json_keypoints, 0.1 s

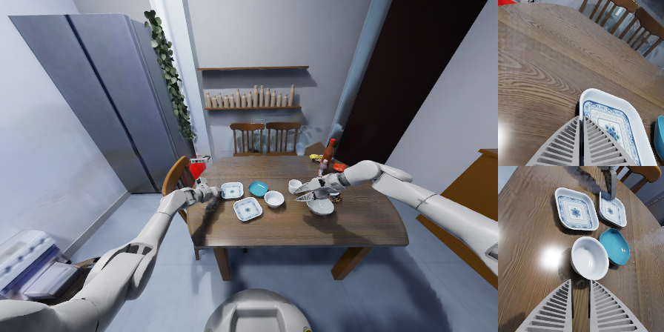R 575 -221 139, 38 53 -76, 84 14 52, 23. L 746 219 24, 74 -30 -60, 7 -85 51, 2. Base. Camera 51 27 689, 83 0 -56, -1 -100 -2
{"right": {"points": [529.8, -285.4, 230.2, 557.1, -224.4, 128.2, 593.5, -218.5, 150.6]}, "left": {"points": [656.5, 254.6, 95.9, 746.7, 209.3, 30.0, 745.1, 228.3, 18.6]}, "base": [0.0, 0.0, 0.000]}

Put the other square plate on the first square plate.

{"right": {"points": [529.8, -285.4, 230.2, 556.7, -224.6, 127.9, 594.0, -218.5, 150.8]}, "left": {"points": [658.6, 254.1, 102.0, 749.0, 210.1, 35.8, 747.7, 227.2, 25.6]}, "base": [-0.1, 0.0, 0.000]}
